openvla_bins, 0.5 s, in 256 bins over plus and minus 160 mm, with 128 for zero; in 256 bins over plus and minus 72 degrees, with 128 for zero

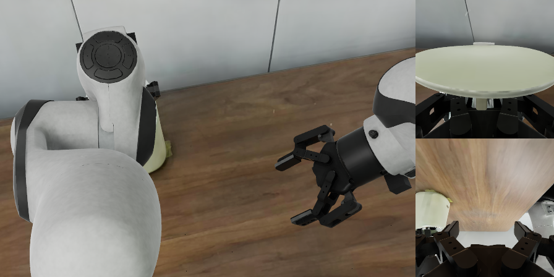R 124 83 904, -75 45 48, 20 85 -49, 85. L -152 -57 1038, -10 13 99, 97 -22 13, 44. Camera 1006, 0 -50 -87

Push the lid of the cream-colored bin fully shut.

128 128 128 128 128 128 255 131 124 99 128 128 128 132
